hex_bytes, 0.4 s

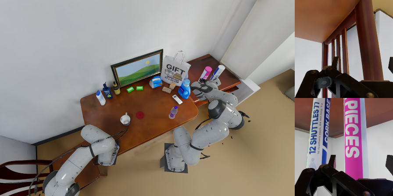R 630 992 837, 25 53 81, -95 0 30, 88. L -814 1431 -217, -65 59 48, -53 10 -84, 89. Camera 1244, 2 85 52, 100 -2 0

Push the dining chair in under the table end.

7F88077FF80080080000081C7FD7F98098077FA002
